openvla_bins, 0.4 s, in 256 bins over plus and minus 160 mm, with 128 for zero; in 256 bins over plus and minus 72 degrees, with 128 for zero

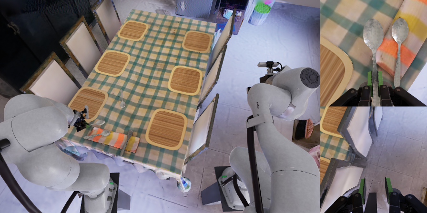R 463 -75 907, -1 4 100, 100 -5 1, 39. L -469 120 1169, 32 39 86, 29 83 -48, 11. Camera 1134, -1 -51 -86

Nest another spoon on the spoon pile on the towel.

128 128 128 128 128 128 115 128 128 129 128 129 128 0
